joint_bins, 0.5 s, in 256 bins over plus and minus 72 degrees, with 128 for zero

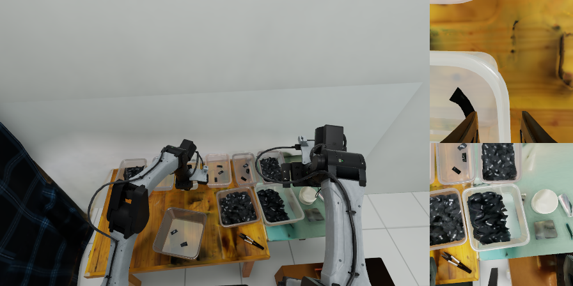R joints -14 78 99 -83 -5 -10, 281 -316 314, 48 -2 -88, -3 -100 0, 98. L joints -24 132 113 -64 1 66, 436 68 54, 11 -6 -99, -99 -1 -11, 33. Camera -88 -58 887, 68 0 -74, -4 -100 -3

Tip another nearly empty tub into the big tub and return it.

128 128 128 128 128 128 255 128 128 127 129 128 128 0
